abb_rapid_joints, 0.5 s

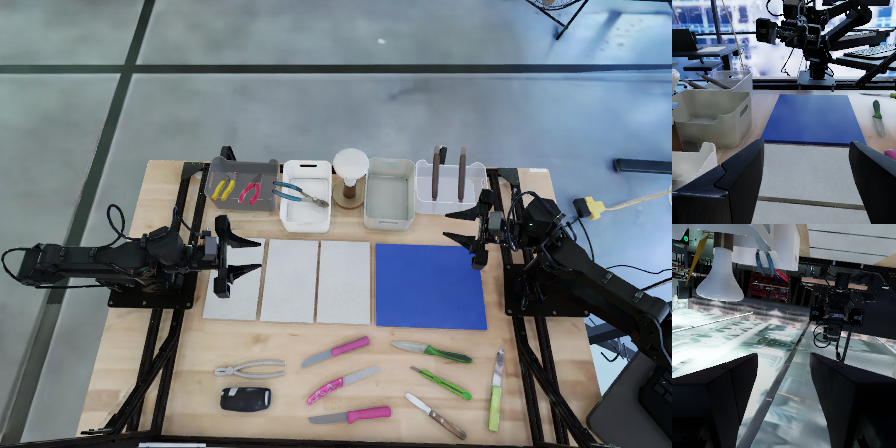R joints -45 22 7 4 -34 -14, 104 -227 193, 21 97 -16, -97 19 -14, 42. L joints 4 9 3 1 -4 3, 25 210 190, 12 -99 -11, -99 -11 -6, 45. Camera -290 25 1024, 43 1 -90, 2 -100 0
T_ROB_R: MoveAbsJ [-44.7,21.5,7.4,3.7,-33.9,-14.3], vmax, fine, tool0;
T_ROB_R: g_MoveTo 41.7;
T_ROB_L: MoveAbsJ [3.9,8.8,2.7,1.0,-4.0,3.0], vmax, fine, tool0;
T_ROB_L: g_MoveTo 45.2;

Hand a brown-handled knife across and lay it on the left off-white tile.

T_ROB_R: MoveAbsJ [-64.9,55.3,28.3,-16.9,-58.6,-58.8], vmax, fine, tool0;
T_ROB_R: g_MoveTo 40.9;
T_ROB_L: MoveAbsJ [-5.0,23.1,8.8,1.0,-18.1,-3.9], vmax, fine, tool0;
T_ROB_L: g_MoveTo 44.8;
